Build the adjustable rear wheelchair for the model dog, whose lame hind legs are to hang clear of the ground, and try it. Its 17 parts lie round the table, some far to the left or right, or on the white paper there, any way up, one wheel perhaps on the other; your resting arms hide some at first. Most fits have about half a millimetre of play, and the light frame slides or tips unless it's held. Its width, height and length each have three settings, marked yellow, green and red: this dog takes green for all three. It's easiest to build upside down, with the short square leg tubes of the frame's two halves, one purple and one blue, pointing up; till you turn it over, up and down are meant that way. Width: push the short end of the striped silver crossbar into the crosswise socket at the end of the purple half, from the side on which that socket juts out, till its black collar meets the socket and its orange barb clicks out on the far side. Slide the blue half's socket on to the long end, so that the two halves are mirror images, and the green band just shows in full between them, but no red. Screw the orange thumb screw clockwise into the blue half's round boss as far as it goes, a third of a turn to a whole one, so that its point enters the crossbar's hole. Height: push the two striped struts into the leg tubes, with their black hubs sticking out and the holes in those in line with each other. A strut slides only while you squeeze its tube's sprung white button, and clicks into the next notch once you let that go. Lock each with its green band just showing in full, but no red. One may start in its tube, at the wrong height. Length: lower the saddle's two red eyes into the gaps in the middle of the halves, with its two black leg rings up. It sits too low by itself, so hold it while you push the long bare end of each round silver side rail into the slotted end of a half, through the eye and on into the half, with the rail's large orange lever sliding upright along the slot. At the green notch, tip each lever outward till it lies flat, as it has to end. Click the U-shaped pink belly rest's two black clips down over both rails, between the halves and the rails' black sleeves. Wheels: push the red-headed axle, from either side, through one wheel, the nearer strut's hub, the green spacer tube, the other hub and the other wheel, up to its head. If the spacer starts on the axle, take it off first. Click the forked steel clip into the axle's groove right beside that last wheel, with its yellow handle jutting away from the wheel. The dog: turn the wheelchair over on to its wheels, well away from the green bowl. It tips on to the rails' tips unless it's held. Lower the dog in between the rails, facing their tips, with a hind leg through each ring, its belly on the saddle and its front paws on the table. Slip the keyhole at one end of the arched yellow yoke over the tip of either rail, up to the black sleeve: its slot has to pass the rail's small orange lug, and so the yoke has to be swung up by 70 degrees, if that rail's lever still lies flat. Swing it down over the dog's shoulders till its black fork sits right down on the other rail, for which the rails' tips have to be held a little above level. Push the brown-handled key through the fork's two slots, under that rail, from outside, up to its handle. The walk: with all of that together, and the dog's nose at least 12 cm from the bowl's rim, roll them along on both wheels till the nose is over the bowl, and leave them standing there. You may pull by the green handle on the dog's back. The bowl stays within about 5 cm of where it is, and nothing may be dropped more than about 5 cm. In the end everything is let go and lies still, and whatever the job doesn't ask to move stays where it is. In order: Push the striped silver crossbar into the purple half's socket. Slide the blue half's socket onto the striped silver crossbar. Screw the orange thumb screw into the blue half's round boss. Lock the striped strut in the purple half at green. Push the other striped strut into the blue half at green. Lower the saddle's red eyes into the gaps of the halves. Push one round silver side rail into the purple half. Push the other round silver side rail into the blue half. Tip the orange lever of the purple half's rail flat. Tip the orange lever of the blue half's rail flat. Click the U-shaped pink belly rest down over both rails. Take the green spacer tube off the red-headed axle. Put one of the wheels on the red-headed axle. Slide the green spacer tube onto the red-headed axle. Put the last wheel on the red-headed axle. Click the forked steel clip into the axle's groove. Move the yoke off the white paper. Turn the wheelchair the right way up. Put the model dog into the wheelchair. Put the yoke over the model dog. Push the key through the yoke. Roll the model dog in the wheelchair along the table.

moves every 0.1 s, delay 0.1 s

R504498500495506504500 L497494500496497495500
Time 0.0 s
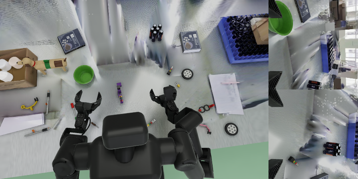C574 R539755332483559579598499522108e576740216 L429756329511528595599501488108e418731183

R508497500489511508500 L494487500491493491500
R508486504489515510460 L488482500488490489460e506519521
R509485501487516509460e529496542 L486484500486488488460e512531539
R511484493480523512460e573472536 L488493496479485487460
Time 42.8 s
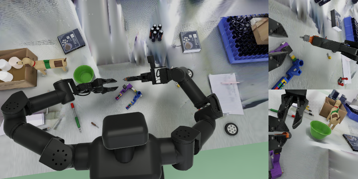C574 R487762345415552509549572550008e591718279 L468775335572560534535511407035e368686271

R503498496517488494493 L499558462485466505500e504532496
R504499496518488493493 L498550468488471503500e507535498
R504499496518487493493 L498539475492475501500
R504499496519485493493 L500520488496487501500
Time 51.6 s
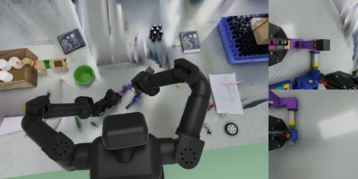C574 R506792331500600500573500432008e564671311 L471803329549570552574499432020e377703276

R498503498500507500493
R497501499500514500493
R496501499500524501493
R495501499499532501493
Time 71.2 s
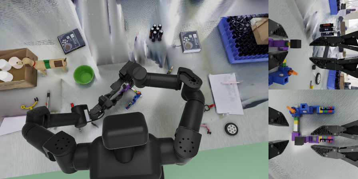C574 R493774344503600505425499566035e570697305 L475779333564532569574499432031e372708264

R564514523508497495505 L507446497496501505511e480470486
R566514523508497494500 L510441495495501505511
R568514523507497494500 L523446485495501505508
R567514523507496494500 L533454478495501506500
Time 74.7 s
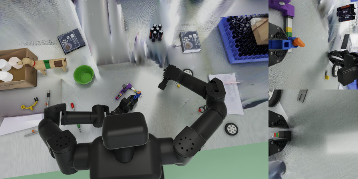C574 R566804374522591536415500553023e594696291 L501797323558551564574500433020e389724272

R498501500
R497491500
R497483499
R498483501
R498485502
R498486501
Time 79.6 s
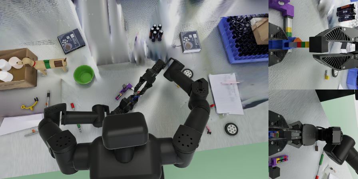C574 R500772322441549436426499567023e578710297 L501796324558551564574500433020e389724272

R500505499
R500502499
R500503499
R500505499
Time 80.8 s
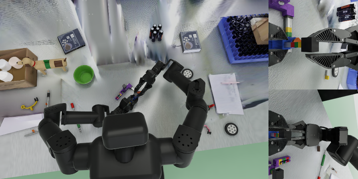C574 R500775322441549436426499567023e574712297 L501796324558551564574500433020e389724272

hold
R500507499
R500511500
R500511499
R500509499
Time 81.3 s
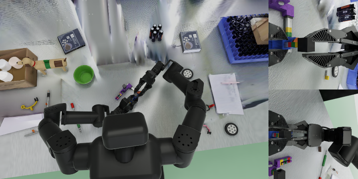C574 R500778322441549436426498567023e572713297 L501796324558551564574501433020e389724272

R500508499
R500508499
R500508499
R500506499
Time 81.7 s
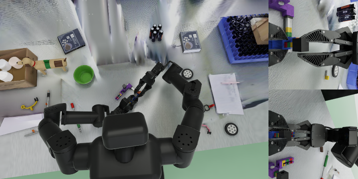C574 R500781322441549436426498567023e570714297 L501796324558551564574500433020e389724272

R500503499e495498503 L500500499500500500514
Re496497503 L500500499500500500512
L500500500500500500510
hold
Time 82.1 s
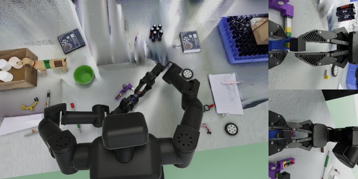C574 R500782322441549436426499567023e569714298 L501796324558550564574500433030e389724272

hold
L499501500
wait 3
R500500501
R500501501
R500502500
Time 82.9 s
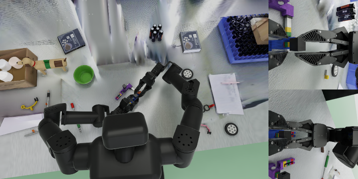C574 R500782322441549436426498567023e569714298 L501796324558550564574500433031e389724272

R500502499
R500503499
R500503499
R500502499
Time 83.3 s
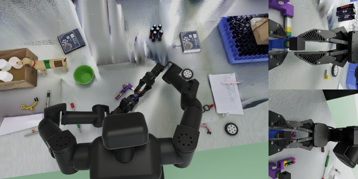C574 R500783322441549436426498567023e568715298 L501796323558550564574500433031e389724272

hold
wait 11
R501501499500499499514
R501501499500499499512
R501501499500499500510
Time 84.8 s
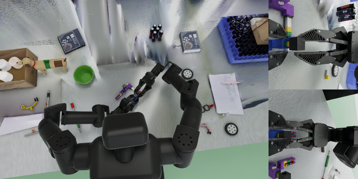C574 R500783322441549435425499567030e568715298 L501796324558551564574500433031e389724272

hold
hold
hold
hold
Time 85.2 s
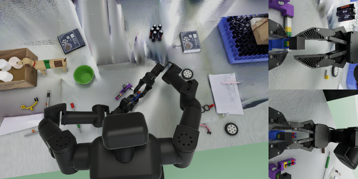C574 R500783322442549435425498566034e567715298 L501796324558551564574500433031e388723272

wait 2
R505494507 L494495494
R510488513 L489489488
R514480520 L486480482
R517475522 L485474480
R529484508504501493500 L491483488
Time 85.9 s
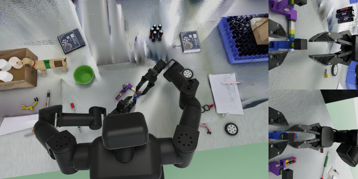C574 R505776328442548434424499566034e571711298 L495790317557551564574501433031e383720269

R540494493507501486500 L498493496
R552499484508500481500 L501497500
R551501483509501479500 L501498500
R555502481511502478500
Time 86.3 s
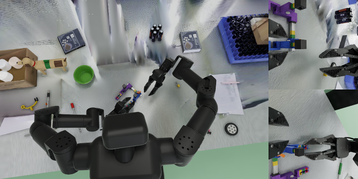C574 R523777323456568442427511568034e589698293 L494788316558551564574500433031e380718268

R558502481512502477500
R560502480513503476500
R559503480514504477500
R559504479515505478500
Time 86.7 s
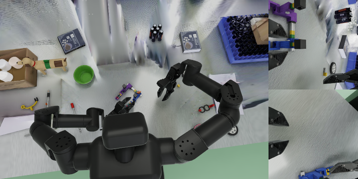C574 R549779315483589458436522574034e607685279 L494788316558551564574500433031e380718268

R559504478515505478500
R558505477516505479500
R559506476516506479500
R559506475516506480500
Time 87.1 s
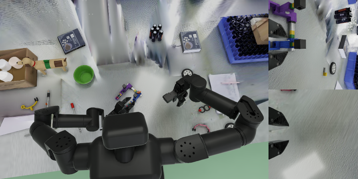C574 R575782308512598482450522584034e617681259 L494788316558551564574500433031e380718268

R559507474516506480500
R555508474516506482500
R551508475515505485500
R547506479514504486500
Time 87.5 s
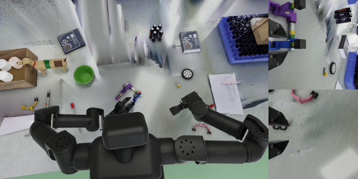C574 R599784301538592506461511591034e620679242 L494788316558551564574500433031e380718268

R546503485515504487500e500491485
R525503489508502493500e500493495
R508503489
R500500498
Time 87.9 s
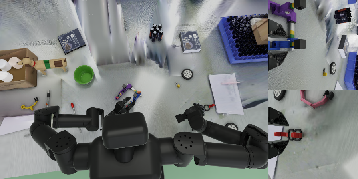C574 R610785297549586516464503593034e620677237 L494788316558551564574500433031e380718268

hold
hold
R503514502502501502500
R506529504503501503500
R510530501
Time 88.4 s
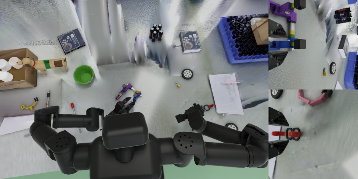C574 R611790299547586518465499594034e620678238 L494788316558551564574500433031e380718268

R511525501
R508515502
R504507500
R501502500500500501467
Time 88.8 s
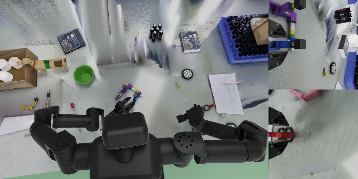C574 R614797299547586518465500594034e620681242 L494788316558551564574500433031e380718268

R501501499500500501467
R502499501501500500476
R501499502501500500485
R501499501500500500485
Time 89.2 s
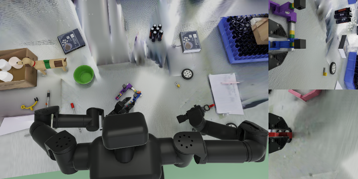C574 R614797299546587518465500594016e620681242 L494788316558551564574500433031e380718268

R501499501500500500485
R502499501
R502499501
R501489500
R500479500
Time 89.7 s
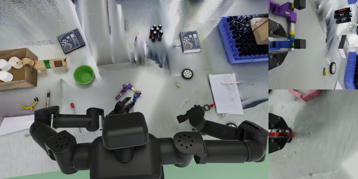C574 R614796299546587517465501594016e620680240 L494788316558551564574500433031e380718268

R498470501
R497465502
R498478503
R500492503e500495499
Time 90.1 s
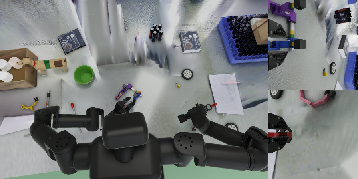C574 R613785299546587517465500594016e620676234 L494788316558551564574500433031e380718268

hold
hold
hold
hold
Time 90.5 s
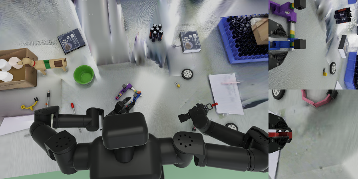C574 R613785299546587517465500594016e620674233 L494788316558551564574500433031e379717268

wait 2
R484496508502499507490 L500479502498500499500
R467491514505497513490 L499458503496499499500
R459487520506496517490 L498444508497499498500
R456489519505495519490 L497445508497499498500
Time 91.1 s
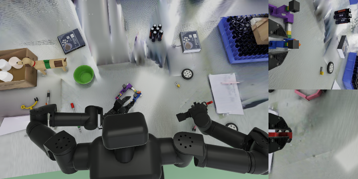C574 R601784302530593522463490592016e620673231 L494775316558554561574495433031e376711269

R453487523506495520490 L491443514497498498500e484475496
R449487522506495521490 L487439518497498497500e482473493
R446487523507494523490e500495502 L479439527497496495500
R445488523506494524490e501496508 L472442533496495493500
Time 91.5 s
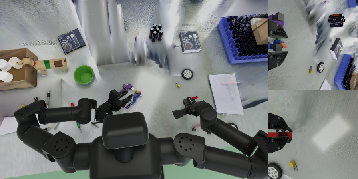C574 R578779311496595532462469587016e620672229 L489753322559556558576486437031e369700266

R446490520504493523490 L462454541495495492500
R443491521504493524490 L456465546495495491500
R443490523505494524490 L454495546494497485500
R442490521505494524490 L458520543493501480500
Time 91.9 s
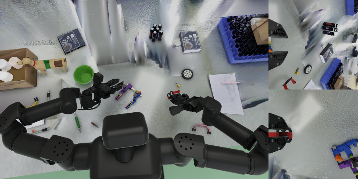C574 R553775320460584536469451581016e620675236 L475739338568549555573467440031e363690259

R441491520504493524490 L469542527493505481500
R442492520504492524490 L483545514497507481500
R442492520504493524490 L493546504499509482500e512534509
R442493519503493523490 L495546502500509484500e516538512
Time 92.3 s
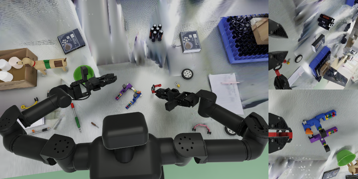C574 R528769329429561536482436574016e618682252 L467753345585529543552446434031e365697258

R442494518503492523490 L497539502501510483500
R443493518503493523490 L499535500501511482500
R448495516502494521490e472542538 L498524501500505490500
R451494515502493519490e468545532 L498514502
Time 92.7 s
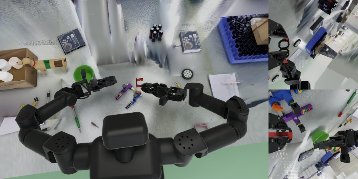C574 R501764337408528528500428570016e607697273 L467765345595508532529438427031e372709264

R455492514502495520490 L498502501
R456489513503495520490
R475496507502496510490
R493501502
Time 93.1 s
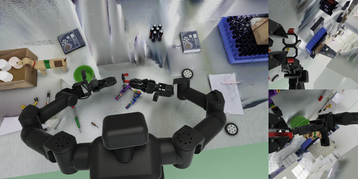C574 R487760341403507523511427568016e597708282 L467765345594508532530438427031e373710264

R502502500
hold
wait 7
L514502505
L527504510
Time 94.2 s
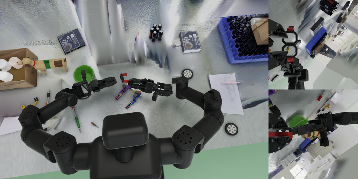C574 R488761341403508523510427568016e595710283 L470766347594508532530438428031e375712266

L531503510
L525502509
L514501506
L507500503
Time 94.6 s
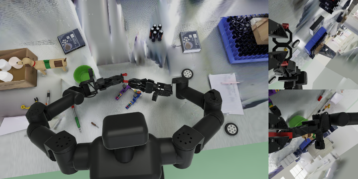C574 R488761341403508523510427568016e595710283 L478767349594507532530438428031e378714269

R499498500 L504500501500501501470
R498498499 L504500500500501501470
L502500501500500501479
L500500501500500500489
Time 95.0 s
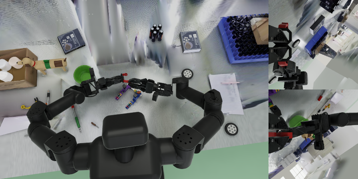C574 R488761341403508523510427568016e595710282 L479767350594508532530438428013e379715269

L500500501500500500489
L501500501500500500489
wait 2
R500500500500500501516
R500500500500500501516
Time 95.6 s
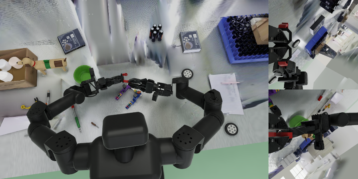C574 R488761341403507523511427567017e595710283 L479767350595508532529438428012e379715270

R500500500499500500513
R502503501499501499506
R502503502
R504503502
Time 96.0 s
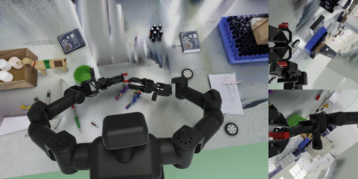C574 R487760340403507523511428568030e595709282 L479767350595508532529438428012e379715270

R504503502
R504504502
R503504502
R503503502
R515503499
R524502497
R522504498
R518504498
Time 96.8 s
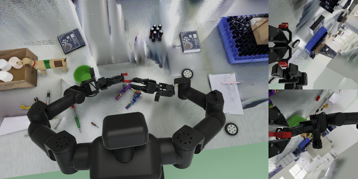C574 R493759339403507523511427568030e598708281 L479767350595508532529438428012e379715270

R518503497
R518503499
R515504499
R512504499
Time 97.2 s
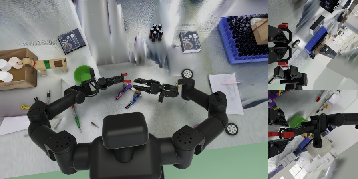C574 R498759338403507523511427568030e600707279 L479767350595508532529438428012e379715270

R511504499
R511503500
R511504500
R511504500
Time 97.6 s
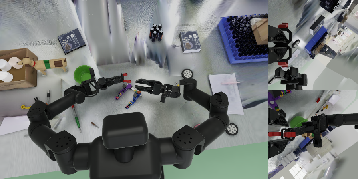C574 R500758338403507523511427568030e600707278 L479767350595508532529438428012e379715270

R508504500
R506504500
R504504500
R504504500
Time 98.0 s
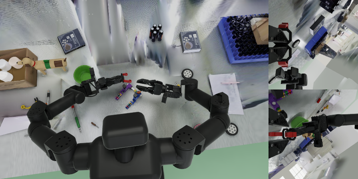C574 R502759337403507523511427568030e602705277 L479767350595508532529438428012e377712269

R504504500
R504504501
R504503501
R503503501
R503503501
R503504501
R504504501
R504504501
R503504501
R503503501
R521508497500500495500 L500477499501500503490
R538512493499500491500 L501455498501500506490
R552515491498500488500 L501440499502500506490
R554515489498499488500 L502441499501500507490
R557516489498499488500 L503440497501500509490
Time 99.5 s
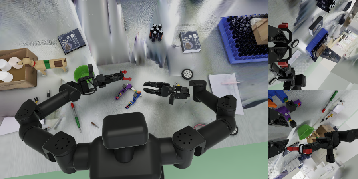C574 R518763332404520520499428570030e607700272 L479750349593519533537440429012e371702267

R558517488498499487500 L504436496502501510490e487472493
R558516488498499487500 L507435488501501517490e490469497
R557515488498499487500 L509435482500499525490
R552515488498499488500 L512461469499501533490
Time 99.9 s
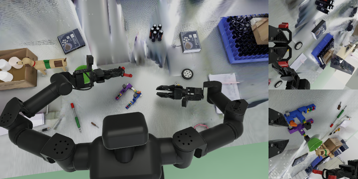C574 R540769326408537516485432572030e611695267 L480728345583544533554450432012e368690269

R547513488498499489500 L514489464497502535490
R528508493499500493500e504499492 L511499472497503523490
R512503499e502502495 L507524476497503521490
R503502500 L502554472494501529490
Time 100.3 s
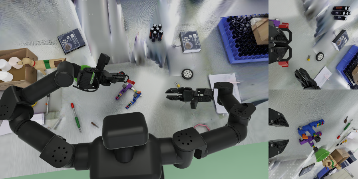C574 R551772323412545514478434572030e613693264 L482729334558576531570473434012e375682281

R504503500 L506565471493503526490e537514537
R504503500 L504563482495502520490e534523528
R504502500 L502562487495501515490
R504502500 L502557489495501511490
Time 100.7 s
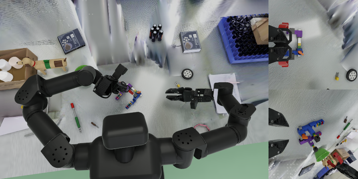C574 R550772323412545514478435572030e613693264 L484755325531592523574492433012e387687292

R504502501 L500553494497500509490
R504502501 L501552495497500507490
R504502501 L501552495497500507490
R504502501 L501552496497500507490
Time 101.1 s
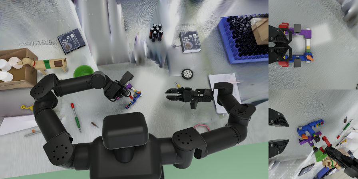C574 R550772323412545514478435572030e613693264 L483778325518596521574501433012e396695296

R504502501 L501531495498501504490e513520501
R504502501 L501511496e504511498
R504502501 L502501499
R503502500
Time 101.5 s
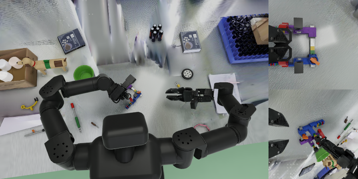C574 R551772323412546514478435572030e613693264 L483783324516597520574502432012e399700297

L501500498
L501500498
L501500498
L501500498
L501500498
hold
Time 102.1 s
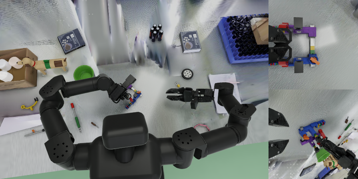C574 R552773323412546514478435573030e613693264 L483783324516597519573501432012e399700297

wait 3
L502506502499499500490
L503512504
L503509503
L502508501
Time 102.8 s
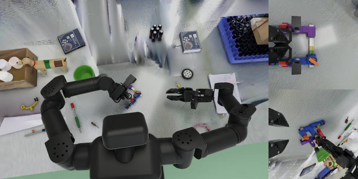C574 R552773323412546514478435573030e613693264 L484786325516597519574501433012e400701297

L503509502
L502510502500499500490
L502506501
L501503499
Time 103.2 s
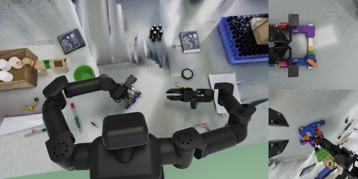C574 R552773323412546514478435573030e613693264 L485789326516597519575501434012e401702297

hold
L500504500
L500506500
L500508499
